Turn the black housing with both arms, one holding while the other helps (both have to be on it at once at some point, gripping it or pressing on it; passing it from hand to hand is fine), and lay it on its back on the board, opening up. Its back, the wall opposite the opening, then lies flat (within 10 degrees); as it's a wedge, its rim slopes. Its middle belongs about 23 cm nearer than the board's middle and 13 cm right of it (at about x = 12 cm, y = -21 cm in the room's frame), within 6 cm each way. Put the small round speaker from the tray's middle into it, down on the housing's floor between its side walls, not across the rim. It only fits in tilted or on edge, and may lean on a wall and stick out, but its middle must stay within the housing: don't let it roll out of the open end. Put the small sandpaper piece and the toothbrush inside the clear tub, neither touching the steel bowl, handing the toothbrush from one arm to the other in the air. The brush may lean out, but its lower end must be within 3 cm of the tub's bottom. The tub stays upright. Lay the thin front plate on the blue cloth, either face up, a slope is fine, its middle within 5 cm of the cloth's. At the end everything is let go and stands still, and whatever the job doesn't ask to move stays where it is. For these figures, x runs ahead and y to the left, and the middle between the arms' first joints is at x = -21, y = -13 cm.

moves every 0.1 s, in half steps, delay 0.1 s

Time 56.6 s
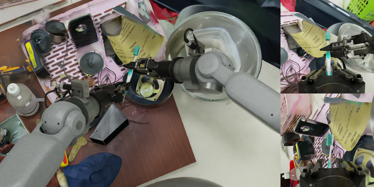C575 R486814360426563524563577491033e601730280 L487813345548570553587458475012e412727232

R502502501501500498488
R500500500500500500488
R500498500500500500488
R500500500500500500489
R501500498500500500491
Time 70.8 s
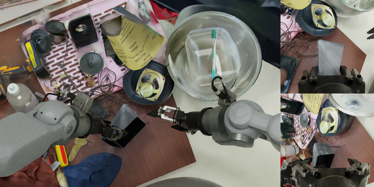C575 R509811319437575517572566476096e629712269 L482825313549586509577462449055e408692261

R496498501 L524496509493500467490
R496498501 L521498508492500469490
R496498501 L514500510494500477490
L509500511495500482490
L505498510499500489490e512528493
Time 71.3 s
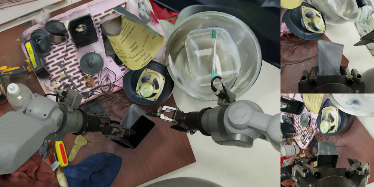C575 R508811319437575517572566476096e628712269 L488824313571570502562439452055e412701260

L502502509498498491490e509526490
L508496507498498487490
L509500505498500487490
L508498507498500487490
L508498509498500487490
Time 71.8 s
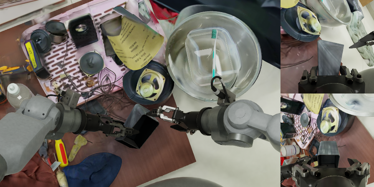C575 R508811319437575517571566476096e628712269 L491823313579561499553430453055e417707259

L502500509498500493490
L498502508
L496500505
L499498504
hold
